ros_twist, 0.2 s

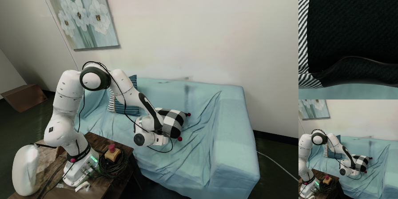R 386 -348 96, 70 4 -71, 7 -100 2, 83. Camera -188 -682 884, 71 45 -53, 45 -88 -15

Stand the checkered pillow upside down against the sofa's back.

twist: {linear: {x: 0.116, y: 0.012, z: 0.127}, angular: {x: 0.00, y: 0.00, z: -0.07}}
gripper: {position: 0.084}
